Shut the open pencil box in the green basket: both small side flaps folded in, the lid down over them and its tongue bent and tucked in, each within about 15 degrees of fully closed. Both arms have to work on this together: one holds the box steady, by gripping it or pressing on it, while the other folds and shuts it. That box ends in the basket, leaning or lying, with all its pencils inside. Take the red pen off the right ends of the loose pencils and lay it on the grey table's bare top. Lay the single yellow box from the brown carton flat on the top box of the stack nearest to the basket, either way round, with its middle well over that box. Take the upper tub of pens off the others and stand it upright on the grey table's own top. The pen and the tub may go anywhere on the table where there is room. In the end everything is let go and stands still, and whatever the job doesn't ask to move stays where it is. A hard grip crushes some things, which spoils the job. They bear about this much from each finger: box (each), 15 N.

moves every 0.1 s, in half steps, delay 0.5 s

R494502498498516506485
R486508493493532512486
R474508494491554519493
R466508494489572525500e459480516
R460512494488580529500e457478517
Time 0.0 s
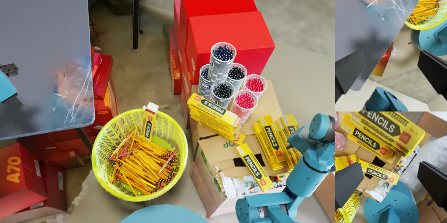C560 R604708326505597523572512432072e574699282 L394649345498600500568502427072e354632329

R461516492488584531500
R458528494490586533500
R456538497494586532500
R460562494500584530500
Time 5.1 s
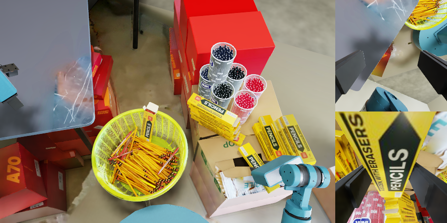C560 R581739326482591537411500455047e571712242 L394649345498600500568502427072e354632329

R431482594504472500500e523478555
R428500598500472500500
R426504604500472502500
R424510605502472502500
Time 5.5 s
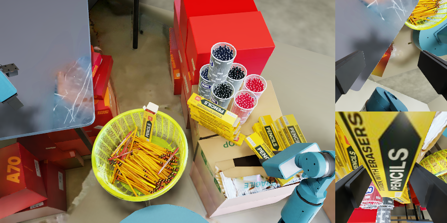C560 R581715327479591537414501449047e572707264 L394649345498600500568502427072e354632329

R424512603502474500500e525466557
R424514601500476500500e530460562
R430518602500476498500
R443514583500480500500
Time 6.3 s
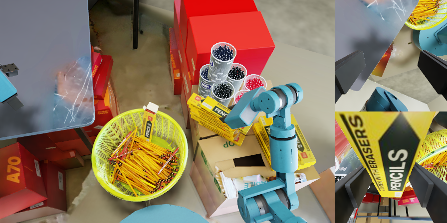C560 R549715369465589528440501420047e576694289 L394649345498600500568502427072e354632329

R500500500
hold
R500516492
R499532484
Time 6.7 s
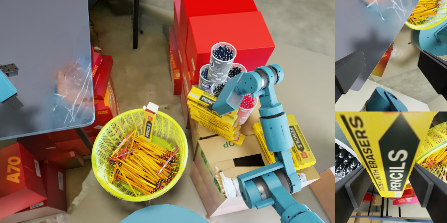C560 R540716381462589525449503414047e577686297 L394649345498600500568502427072e354632329

R499530488
R500524494e528508492
R500512498e528504498
R506506500
hold
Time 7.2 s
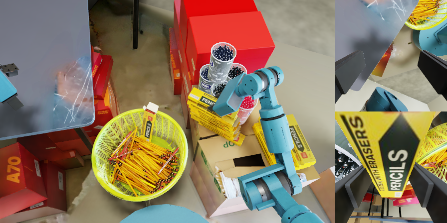C560 R540718380462589525448502414047e578688296 L394649345498600500568502427072e354632329

hold
hold
R502500498498500500508
R500500498498500500508
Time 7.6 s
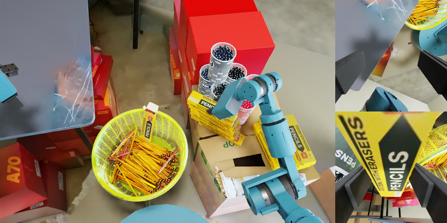C560 R540721379462589526449503414047e581690294 L394649345498600500568502427072e354632329

hold
hold
hold
hold
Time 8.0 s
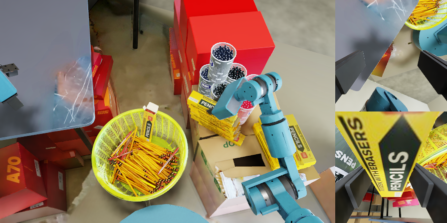C560 R540721379462589526448503414049e581690294 L394649345498600500568502427072e354632329

R506476498
R510452493
R519434485502494506500
R525426475505486512500e543492512
R537430456507474520500e564504500
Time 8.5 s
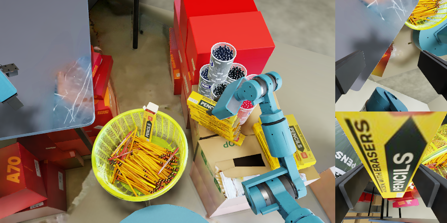C560 R540721379462589525448502414054e581689295 L394649345498600500568502427072e354632329

R549436439510464527500
R552438435510460531500
R552438433510458531500
R543450443509466525500
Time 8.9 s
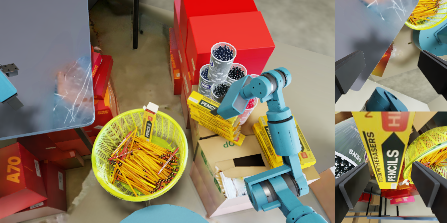C560 R543712375459588523452500412054e584688296 L394649345498600500568502427072e354632329

R534464458507474522500
R517480479503488512500
R506494498
hold
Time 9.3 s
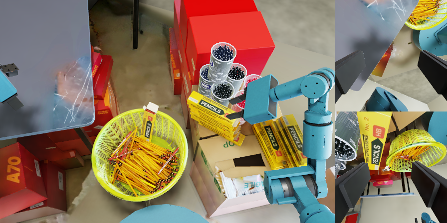C560 R552698361436576513479499402054e597689295 L394649345498600500568502427072e354632329

hold
hold
L528512496500500500460
L556522493500498498460
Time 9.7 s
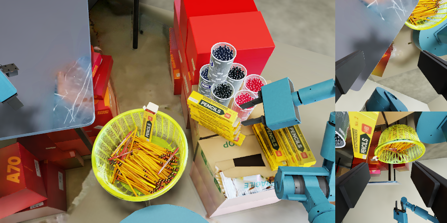C560 R558692354426567506494502400054e604689294 L394649345498600500568502427072e355632330

L589536489500498498466e527500512
L613546487502496498482e541502518
L617552485502496498493
L623550485
L625552483500498498500
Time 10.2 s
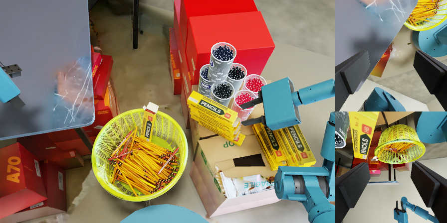C560 R558692354426567506494502400054e604689294 L398650345498600500569501427053e357633330

L627552483500496496500
L625552483
L623554483500498498500
L611562484502496496500
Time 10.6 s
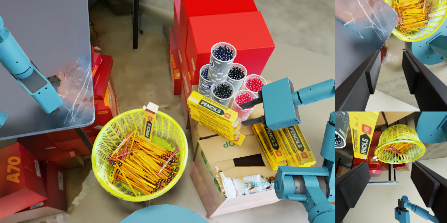C560 R558692354426567506494502400054e604689294 L422660342500600501571501430028e369636334

L601570484e593570475
L589580485500498498500e584578467
L585588481
L569598484500498498500
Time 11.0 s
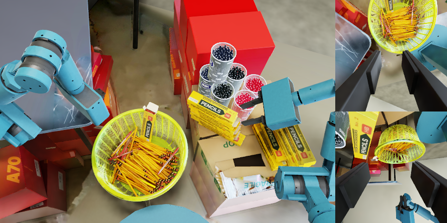C560 R558692354426567506494502400054e604689294 L448671339502600502573500432028e389644336

L557604487
L543616487498498500500e527588444
L535622490500496498500e524596434
L529630484
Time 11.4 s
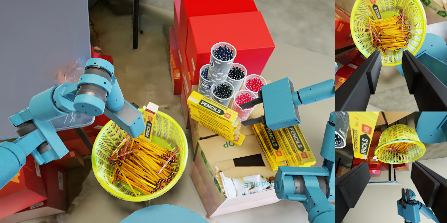C560 R558692354426567506494502400054e604689294 L469686337505600503575498434028e406657331

L519634487
L515638489498498500500e504576432
L516638491e512578423
L519634485498496498500
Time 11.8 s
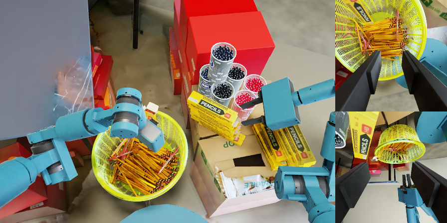C560 R558692354426567506494502400054e604689294 L481709335506600504576498435028e412672322

L515632489
L512606491e519540443
L508578494e525536442
L507540490
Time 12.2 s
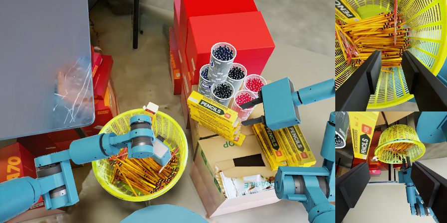C560 R558692354426567506494502400054e604689294 L486738333507600504577497436028e412687310

L502512494
L500500500
hold
hold
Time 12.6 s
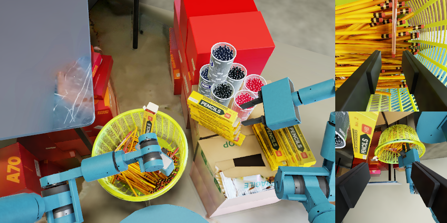C560 R558692354426567506494502400054e604689294 L489762332507600504578497437028e414696299

L500524504
L500546506
L498544504e516516469
L498536504e520516465
L504528496
L502520500
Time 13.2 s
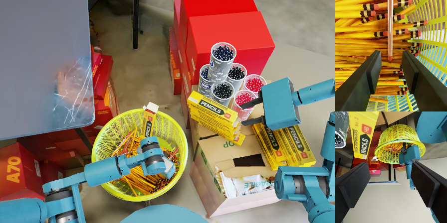C560 R558692354426567506494502400054e604689294 L490766331508600503578496437028e416698295

L500500500
L500500500
L494514500
L496496500
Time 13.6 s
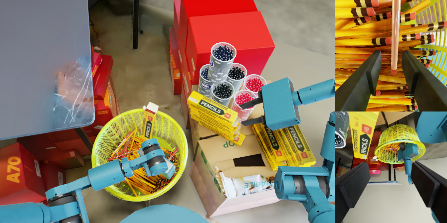C560 R558692354426567506494502400054e604689294 L490774333508600504578497437028e419700291

L492500498
L496494500
L500496502
hold
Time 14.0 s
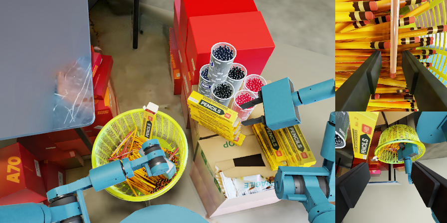C560 R558692354426567506494502400054e604689294 L491773333508600505578496437027e419700291

hold
L500500500500500500473
L500500500500500500473
L500500500500500500485
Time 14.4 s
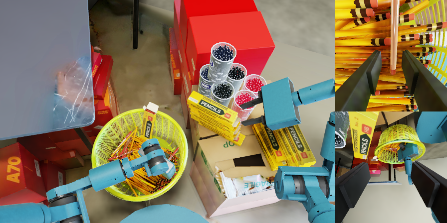C560 R558692354426567506494502400054e604689294 L490773333508600504578497437027e419700291

L500500500500500500494
L500500500500500500494
L500500500500500500494
hold
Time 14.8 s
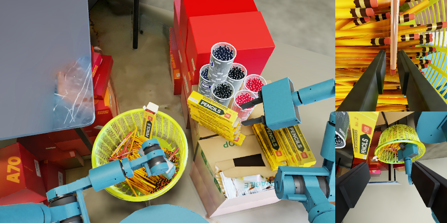C560 R558692354426567506494502400054e604689294 L490773333508600504578497437011e419700291

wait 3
L500474496
L500450494
L494422500500498498494
L486400507500494500494e504492508
L483384515500488500494e515484517
L485374519498484500494
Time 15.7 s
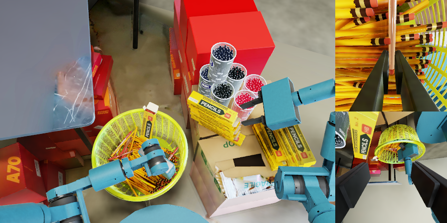C560 R558692354426567506494502400054e604689294 L490772333507600504578497437007e419700291

L483368523498484500494
L485366523500484500494
L485368523500482500494e516444561
L483370523498482500494e510432570
